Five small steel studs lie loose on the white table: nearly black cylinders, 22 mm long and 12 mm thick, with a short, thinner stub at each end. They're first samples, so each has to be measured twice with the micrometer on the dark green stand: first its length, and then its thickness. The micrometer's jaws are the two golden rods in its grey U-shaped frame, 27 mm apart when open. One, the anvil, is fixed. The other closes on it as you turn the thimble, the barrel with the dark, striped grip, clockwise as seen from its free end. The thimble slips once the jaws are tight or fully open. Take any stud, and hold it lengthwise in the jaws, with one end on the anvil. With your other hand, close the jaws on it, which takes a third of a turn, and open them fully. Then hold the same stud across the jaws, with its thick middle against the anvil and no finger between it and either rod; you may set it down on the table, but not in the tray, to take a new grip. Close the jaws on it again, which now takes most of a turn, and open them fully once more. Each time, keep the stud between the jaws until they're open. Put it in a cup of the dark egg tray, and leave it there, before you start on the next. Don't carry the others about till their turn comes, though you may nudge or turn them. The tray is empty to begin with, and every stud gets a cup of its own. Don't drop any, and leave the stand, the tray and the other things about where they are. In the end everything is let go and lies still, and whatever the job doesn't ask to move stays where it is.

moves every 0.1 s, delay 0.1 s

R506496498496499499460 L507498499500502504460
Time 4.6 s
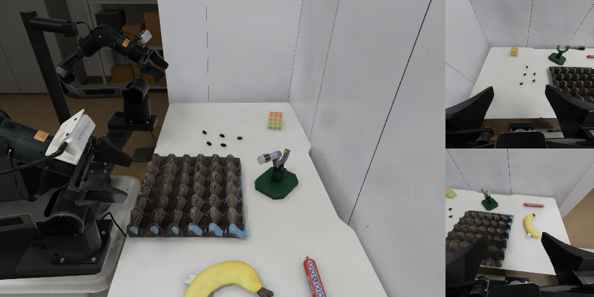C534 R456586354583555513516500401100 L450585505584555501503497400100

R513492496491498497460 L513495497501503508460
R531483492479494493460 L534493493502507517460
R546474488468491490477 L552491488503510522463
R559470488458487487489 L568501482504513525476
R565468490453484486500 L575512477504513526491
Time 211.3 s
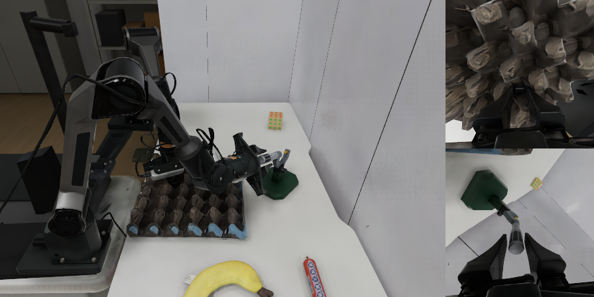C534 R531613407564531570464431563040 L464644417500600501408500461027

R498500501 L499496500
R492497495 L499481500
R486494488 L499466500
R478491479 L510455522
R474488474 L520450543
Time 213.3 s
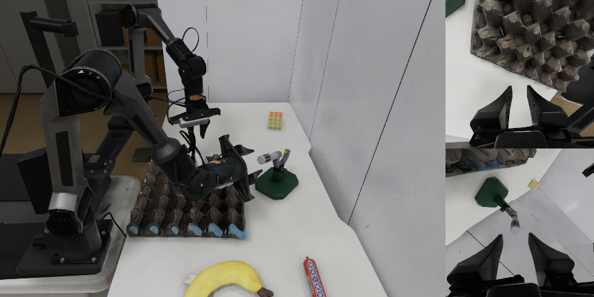C534 R521609398564530570464431562048 L480624450501600499408500460027

hold
hold
hold
hold
hold
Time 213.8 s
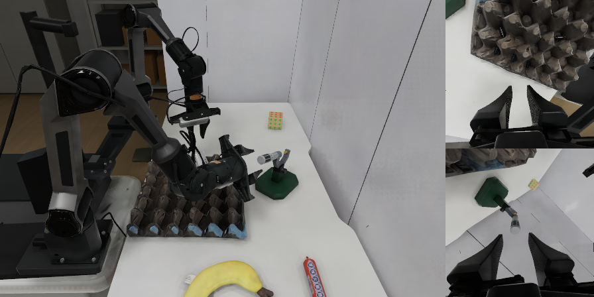C534 R521609398564530570464431562048 L480624450501600499408500460027

hold
hold
hold
hold
hold
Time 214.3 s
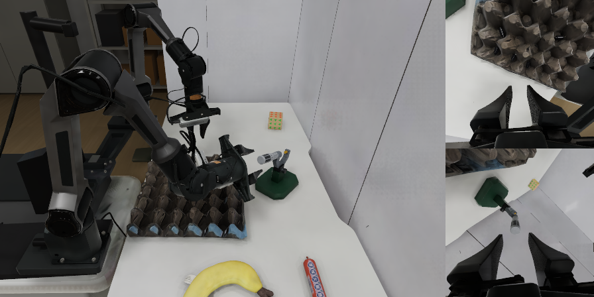C534 R521609398564530570464431562048 L480624450501600499408500460027

hold
hold
hold
hold
hold
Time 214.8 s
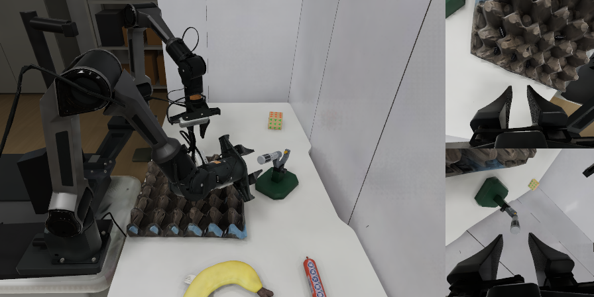C534 R521609398564530570464431562048 L480624450501600499408500460027

done
